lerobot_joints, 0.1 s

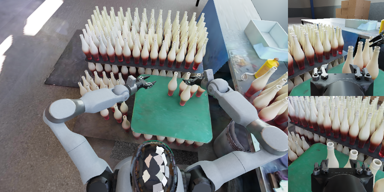R joints -110 -29 73 92 107 -30 -4, 664 -295 597, 72 33 -61, 41 -91 -1, 60. L joints 119 58 -74 -98 -120 -6 -1, 654 -46 605, 65 -68 -35, -72 -69 0, 61. Camera -83 37 1473, 56 -2 -83, -1 -100 2
{"right_j1.pos": -110.2, "right_j2.pos": -29.1, "right_j3.pos": 72.5, "right_j4.pos": 91.9, "right_j5.pos": 107.1, "right_j6.pos": -30.4, "right_j7.pos": -3.9, "right_grip.pos": 59, "left_j1.pos": 119.3, "left_j2.pos": 58.4, "left_j3.pos": -74.5, "left_j4.pos": -98.4, "left_j5.pos": -119.6, "left_j6.pos": -5.9, "left_j7.pos": -1.4, "left_grip.pos": 60}

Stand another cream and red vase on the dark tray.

{"right_j1.pos": -109.1, "right_j2.pos": -28.0, "right_j3.pos": 71.1, "right_j4.pos": 90.1, "right_j5.pos": 105.6, "right_j6.pos": -30.4, "right_j7.pos": -5.7, "right_grip.pos": 60, "left_j1.pos": 120.5, "left_j2.pos": 61.3, "left_j3.pos": -76.0, "left_j4.pos": -96.9, "left_j5.pos": -119.8, "left_j6.pos": -6.2, "left_j7.pos": -0.8, "left_grip.pos": 60}
